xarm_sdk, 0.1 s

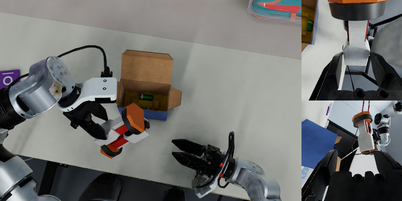R 210 -60 131, 7 99 10, -53 -5 85, 58. L 202 102 204, -24 -56 -79, -84 -30 46, 42. Camera 115 -26 899, 24 7 -97, 28 -96 0
right.set_servo_cartesian([210.3, -59.9, 131.3, 83.1, 31.5, 172.5])
right.set_gripper_position(604)
left.set_servo_cartesian([202.4, 101.8, 204.0, 149.8, -23.8, -57.4])
left.set_gripper_position(438)

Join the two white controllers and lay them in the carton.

right.set_servo_cartesian([210.3, -60.0, 131.2, 83.1, 31.5, 172.4])
right.set_gripper_position(602)
left.set_servo_cartesian([213.2, 105.2, 207.1, 158.2, -16.7, -62.2])
left.set_gripper_position(295)
